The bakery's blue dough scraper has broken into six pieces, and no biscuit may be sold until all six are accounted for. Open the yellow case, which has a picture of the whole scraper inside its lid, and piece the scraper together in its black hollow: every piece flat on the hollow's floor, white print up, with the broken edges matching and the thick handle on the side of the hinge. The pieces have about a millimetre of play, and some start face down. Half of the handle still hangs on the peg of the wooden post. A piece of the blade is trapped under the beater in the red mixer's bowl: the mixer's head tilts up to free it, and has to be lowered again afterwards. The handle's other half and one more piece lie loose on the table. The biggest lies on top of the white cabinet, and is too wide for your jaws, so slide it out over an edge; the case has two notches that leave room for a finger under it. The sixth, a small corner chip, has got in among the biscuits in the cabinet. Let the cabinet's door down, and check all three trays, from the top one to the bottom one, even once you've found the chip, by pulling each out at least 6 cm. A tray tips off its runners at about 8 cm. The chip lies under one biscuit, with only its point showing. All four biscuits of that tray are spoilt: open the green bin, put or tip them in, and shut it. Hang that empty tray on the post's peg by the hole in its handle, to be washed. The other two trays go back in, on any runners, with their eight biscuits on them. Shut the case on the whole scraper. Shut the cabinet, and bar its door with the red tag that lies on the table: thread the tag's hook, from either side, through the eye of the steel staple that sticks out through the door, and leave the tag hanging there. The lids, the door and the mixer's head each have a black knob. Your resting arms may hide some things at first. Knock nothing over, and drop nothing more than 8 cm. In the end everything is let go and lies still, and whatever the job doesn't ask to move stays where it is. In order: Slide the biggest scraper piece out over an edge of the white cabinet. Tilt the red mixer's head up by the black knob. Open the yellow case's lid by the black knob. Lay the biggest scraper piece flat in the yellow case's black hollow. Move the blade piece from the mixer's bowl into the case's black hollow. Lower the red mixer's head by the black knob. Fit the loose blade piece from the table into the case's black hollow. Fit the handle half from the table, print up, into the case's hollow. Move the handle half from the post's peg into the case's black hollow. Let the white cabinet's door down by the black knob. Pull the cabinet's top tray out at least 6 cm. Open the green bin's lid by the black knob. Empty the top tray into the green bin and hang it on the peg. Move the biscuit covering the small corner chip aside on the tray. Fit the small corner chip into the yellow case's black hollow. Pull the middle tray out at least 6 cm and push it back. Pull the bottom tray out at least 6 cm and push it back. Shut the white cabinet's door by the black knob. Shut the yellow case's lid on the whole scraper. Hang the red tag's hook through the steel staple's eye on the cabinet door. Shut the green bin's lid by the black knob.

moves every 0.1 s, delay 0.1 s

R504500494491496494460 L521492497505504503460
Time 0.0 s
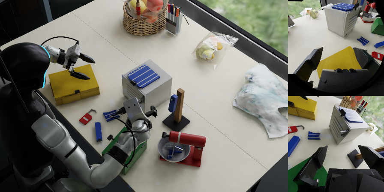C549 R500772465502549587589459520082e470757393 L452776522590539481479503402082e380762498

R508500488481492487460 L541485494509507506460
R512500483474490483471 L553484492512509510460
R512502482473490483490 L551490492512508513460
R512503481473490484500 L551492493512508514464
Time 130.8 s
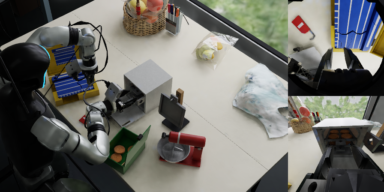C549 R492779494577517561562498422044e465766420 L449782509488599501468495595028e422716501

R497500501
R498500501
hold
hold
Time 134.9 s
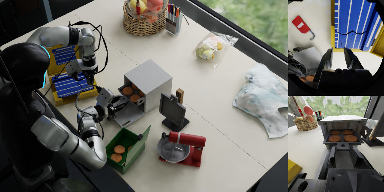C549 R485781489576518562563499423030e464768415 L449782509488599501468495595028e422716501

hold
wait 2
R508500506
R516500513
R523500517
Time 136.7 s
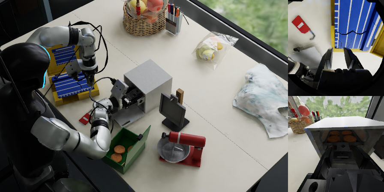C549 R497781499576517563564499423046e465765424 L449782509488599501468495595028e422716501

R503514501494500506500
R501520501493500509500
R501520500493501509500
R501514500495501506500
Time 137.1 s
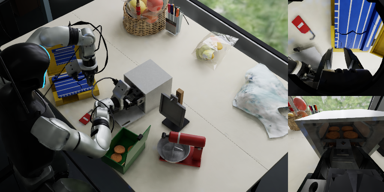C549 R498786499575527561563499423046e465764425 L449782509488599501468495595028e422716501

R501507500497500503500
R501503500
R500502500
hold
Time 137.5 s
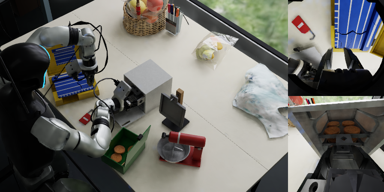C549 R498788499574530560564499423046e465764426 L449782509488599501468495595028e422716501

hold
R501501500499500501473
R500500500499500501473
R500500500500500500485
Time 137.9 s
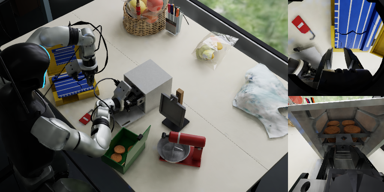C549 R498788499574531560564499423030e465764426 L449782509488599501468495595028e422716501

R500500500500500500489
R500500500500500500489
R500500500500500500489
R491500492
R482501485
R475500481
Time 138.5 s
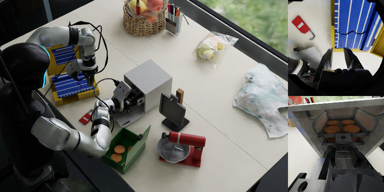C549 R496788497574532560563499423030e465765424 L449782509488599501468495595028e422716501

R474500481
R473500480e491511481
R473500480e489511481
R483499487
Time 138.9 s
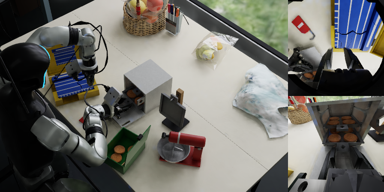C549 R486789490573532560564500423030e463768418 L449782509488599501468495595028e422716501

R493498494
R497498499
R498499499
hold
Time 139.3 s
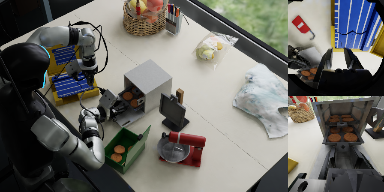C549 R485789489573532560564499423030e462769415 L449782509488599501468495595028e422716501

hold
hold
hold
hold
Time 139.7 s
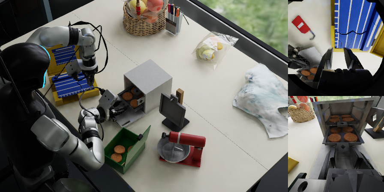C549 R485789488573532560564499423030e462769416 L449782509488599501468495595028e422716501

hold
R508499507
R516499514
R523500518
R524500518
R524501518
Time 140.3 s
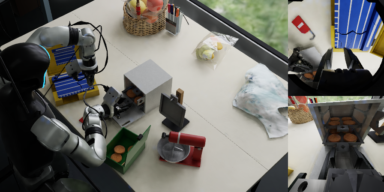C549 R491788493574531561564498423030e463767420 L449782509488599501468495595028e422716501

R524501518
R519502513
R513502508
R508502504
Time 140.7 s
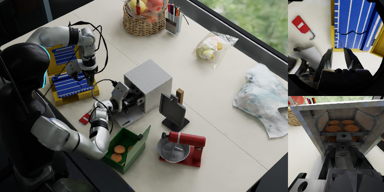C549 R497788498574531560564498423030e464766424 L449782509488599501468495595028e422716501

R505501503
R503501502500501501517
R502501501500501501517
R502500501499501501512
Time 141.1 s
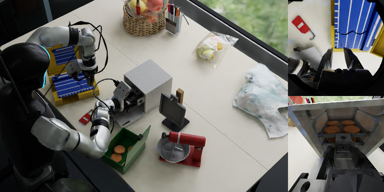C549 R498788499574530560563498423044e464765425 L449782509488599501468495595028e422716501

hold
hold
R501502500
hold
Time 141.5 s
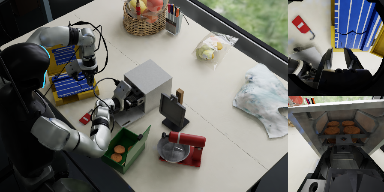C549 R498788499574531560563498423046e464765426 L449782509488599501468495595028e422716501

hold
hold
hold
R491495493 L496496505504490497510
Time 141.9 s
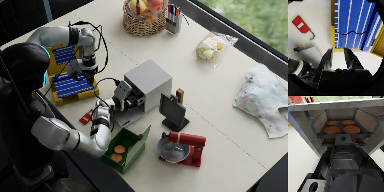C549 R498788499574532560563498423046e464765425 L449782509488599501468495595028e420715501

R482490485 L492492510509479494510
R467492476498499504500 L489486511510472492506
R458498470494499509500 L486486510509470493500
R451505463490499514500 L483481515509470494500e462487508
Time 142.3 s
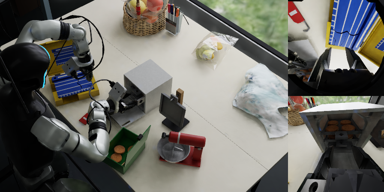C549 R490786492573537557562498422046e464767419 L446777514496599511442489581037e411709504

R446510460487498517500 L482477518508469494500e460492507
R444513457485498518493 L482468522508470494500
R443514456485498519493e474516480 L483462524508471495500
R463509470490499512495e477513486 L478461530507470496500
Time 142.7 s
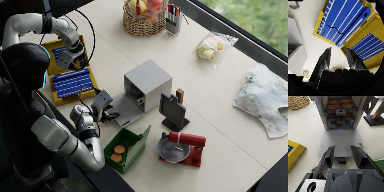C549 R471791477562560549563499422040e461770413 L439766524499598521415488551037e398706505

R484502487496499505500 L474462535506469497500e475503501
R497499497 L473466539506468498500e481507503
R496502498 L475468541506468497500
R496502498 L478479539507469496500
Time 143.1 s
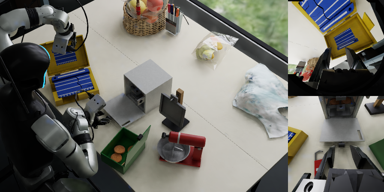C549 R468791474560564548563498423039e456772410 L429754538491596527402487513037e390706505

R496502498e488506497 L477492538506468495500
R497502498e486506497 L477510534506468495500
L478521532506468494500
R502499500 L487516521505480496500
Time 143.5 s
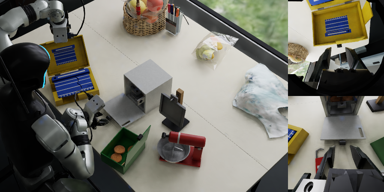C549 R467791474559565548563499423039e454773410 L420756550485595528404493474037e390707506

L495506511503491498500
L501499504
hold
hold
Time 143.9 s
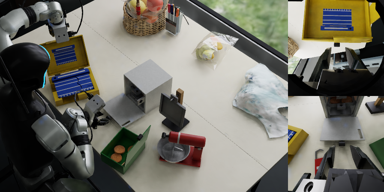C549 R467791474559565548564499423039e454773410 L418757553484594529406495466037e390709507

L502500500
hold
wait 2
R505507505 L500509503
R510513510 L499520507
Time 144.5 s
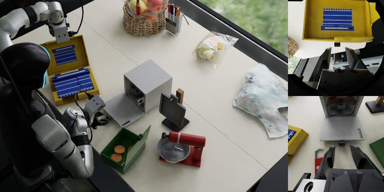C549 R467791474559565548564499423039e454773410 L419758553484594529406495466037e390709507

R510512508 L499516506
R507505505 L499507505
R503501502e493503501 L499501502
R502500502e491504501 L498501501e497505502
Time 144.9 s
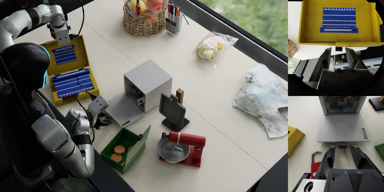C549 R469795476559565548564499423039e453773410 L419763555485594530406496466037e391711508

R502500501 L498501501e496505502
R503499500
R501500500500500499470 L501497501501500500471
R500500500500500500470 L500499500501499500471
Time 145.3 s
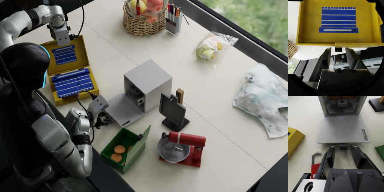C549 R470795477559565548564499423025e452774411 L419763555485594530406495467025e391712508

R500500500500500500483 L499500500500499500483
R500501500500500500491 L499501500500499500491
R499501500500500500491 L499500500500500500491
R499500500500500500491 L499500500500500500491
